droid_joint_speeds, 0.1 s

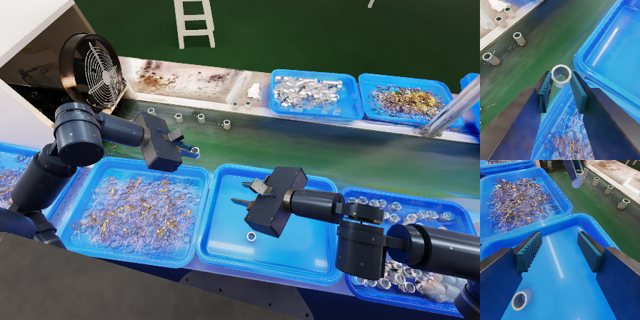R joints 142 -87 1 101 31 -49 -151, 398 75 111, 22 74 -64, 96 -29 0, 48. L joints -96 -75 124 -133 -23 88 2, 493 251 109, 41 -49 -77, -76 -65 1, 24. Torso joints 545. Base. Head 14 57. Camera 152 21 675, 52 12 -85, 24 -97 1

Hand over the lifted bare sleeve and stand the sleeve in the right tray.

[0.09, -0.41, -0.15, -0.40, 0.15, 0.18, -0.11, 0.49, -0.27, 0.34, -0.03, 0.16, -1.27, -0.05, 1.01, 0.80, 0.000, 0.000, 0.000, 0.00, 0.00, 0.00]
